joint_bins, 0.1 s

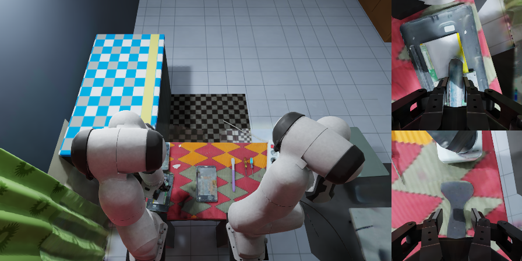R joints 2 13 -54 -159 -141 197 63, 177 -376 42, 0 0 -100, -28 -96 0, 42. L joints -57 9 60 -167 138 191 21, 179 187 35, 0 0 -100, 38 92 0, 20. Camera -118 20 1156, 49 -2 -87, -1 -100 1

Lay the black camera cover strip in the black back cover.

128 128 128 128 128 128 128 127 128 128 128 128 128 128 128 102
